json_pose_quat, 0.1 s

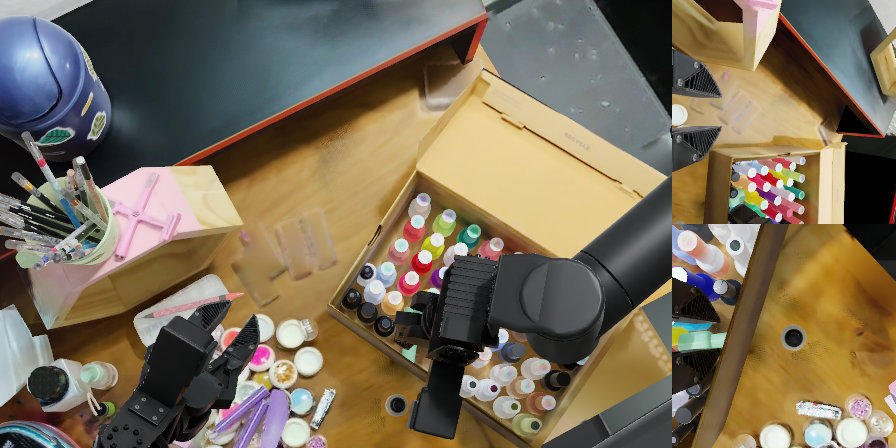R 263 31 69, -2 11 -99, 63 78 7, 24. L 358 218 219, 41 -58 -71, -82 -57 -1, 28. Camera 220 161 1203, 19 -9 -98, -42 -91 0
{"right": {"position": [0.263, 0.031, 0.069], "rotation": [0.026, -0.331, -0.942, -0.049], "gripper": 0.024}, "left": {"position": [0.358, 0.218, 0.219], "rotation": [0.172, 0.818, -0.429, 0.342], "gripper": 0.028}}

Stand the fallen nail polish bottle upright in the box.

{"right": {"position": [0.261, 0.034, 0.051], "rotation": [0.027, -0.330, -0.943, -0.047]}, "left": {"gripper": 0.029}}
